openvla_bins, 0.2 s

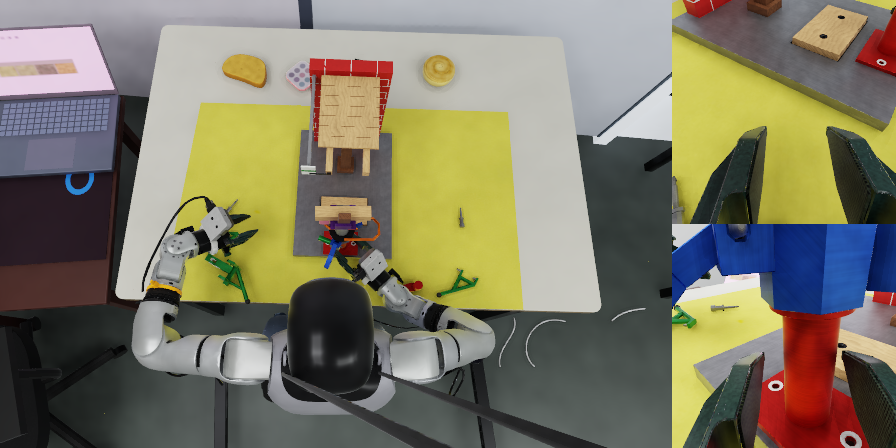R 15 41 999, -69 -70 19, 72 -66 21, 43. L -192 2 988, 77 -31 55, 51 82 -26, 34. Camera 1024, 1 -30 -96

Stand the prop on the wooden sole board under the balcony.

125 125 129 128 128 128 142 128 128 128 128 128 128 104
